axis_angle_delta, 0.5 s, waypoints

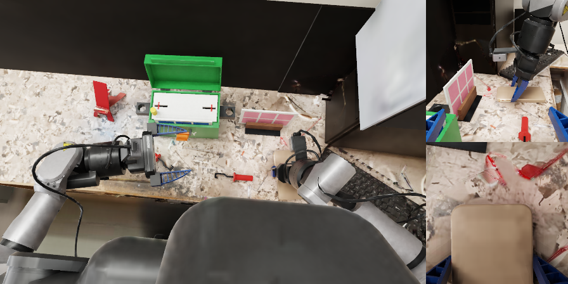R 298 -210 17, 31 5 -95, 15 -99 -1, 75. L 282 106 207, 20 -98 -7, -98 -20 0, 100. Camera 125 17 914, 26 2 -97, 8 -100 0

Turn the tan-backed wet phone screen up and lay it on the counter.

right position: -0.5 1.1 4.4; rotation: 0.92 0.03 0.40 6.4; gripper: 4.8
left position: -0.1 -0.3 0.0; rotation: -0.89 0.06 -0.44 1.2; gripper: 10.1
